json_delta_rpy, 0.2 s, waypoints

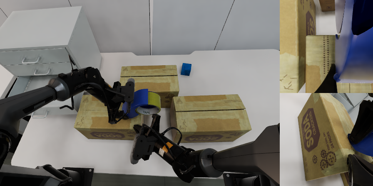R 178 65 166, 61 67 -42, 73 -26 64, 0. L 246 111 177, 0 -38 -93, -100 0 0, 58. Camera -11 9 705, 53 8 -84, 3 -100 -8

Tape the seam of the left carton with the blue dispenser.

{"left": {"position": {"x": 2.5, "y": -45.8, "z": -0.9}, "rotation": {"roll": 0.1, "pitch": -1.4, "yaw": 1.2}, "grip": 0.16}}
